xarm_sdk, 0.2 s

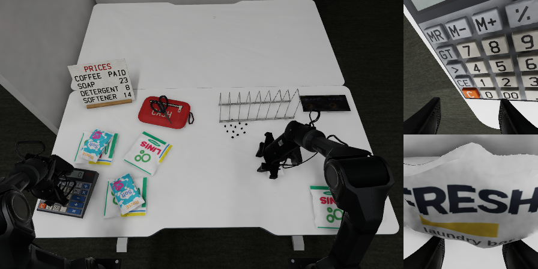R 359 -203 15, 0 31 -95, -100 3 1, 52. L 229 509 66, -9 42 -91, -49 -81 -33, 52. Camera 14 -7 861, 48 2 -88, 0 -100 -2
right.set_servo_cartesian([358.8, -203.3, 15.4, 179.5, 17.8, -91.7])
right.set_gripper_position(439)
left.set_servo_cartesian([228.8, 509.4, 65.6, -160.1, 15.7, -25.4])
left.set_gripper_position(442)

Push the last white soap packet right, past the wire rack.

right.set_servo_cartesian([355.1, -248.4, 14.2, 179.0, 17.8, -89.3])
right.set_gripper_position(443)
left.set_servo_cartesian([228.6, 509.3, 65.5, -160.1, 15.7, -25.3])
